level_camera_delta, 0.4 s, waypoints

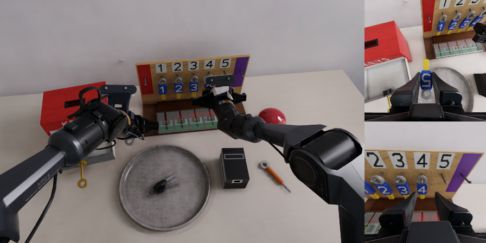R 104 584 583, -11 38 92, 99 0 11, 44. L -136 533 394, 1 84 54, 100 0 -2, 27. Camera 698, 0 79 61, 100 0 0

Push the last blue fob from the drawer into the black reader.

R538374438502484513501 L668499459506531500473
